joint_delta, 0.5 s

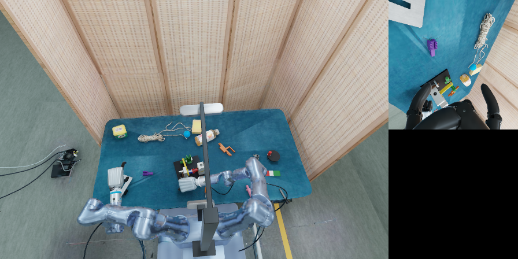R joints 65 -103 11 -71 -131 30 -21, 288 79 29, 2 1 -100, -28 96 0, 32, tips -32 98 113, -52 122 134, -52 87 95, -55 85 65, -70 83 53. L joints -17 -73 15 -94 71 110 9, 332 410 208, 54 -48 -69, 81 8 58, 76, tips 28 87 132, 44 147 141, 38 76 82, 48 74 63, 62 70 51. Camera -181 36 1406, 54 -2 -84, -6 -100 -1

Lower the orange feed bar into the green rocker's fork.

R503583545371526431484507t500500500i500500500 L500500500500500500500504t500500500i500500500l500500500
